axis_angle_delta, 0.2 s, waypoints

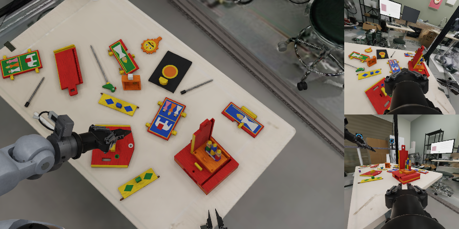R 378 114 43, 55 81 -21, 83 -56 -1, 20. L 331 428 191, 82 -17 -54, -1 -96 29, 0. Camera 106 -6 1335, 28 31 -91, 74 -67 0

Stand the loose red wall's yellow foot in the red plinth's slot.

right position: 0.0 0.0 0.0; rotation: -0.94 -0.31 0.13 0.1; gripper: 1.9
left position: -3.0 4.5 -1.0; rotation: 0.88 -0.44 -0.20 11.9
